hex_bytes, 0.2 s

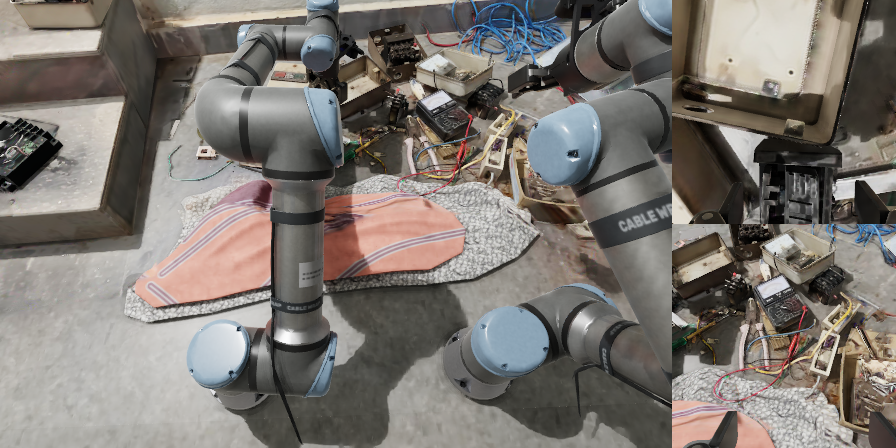R 345 501 549, -1 85 52, 100 0 2, 87. L -44 856 912, 0 100 0, 71 1 -70, 77. Camera 942, -2 87 50, 100 2 0

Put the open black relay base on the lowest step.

8008008008008008000007E28088768008008001D3
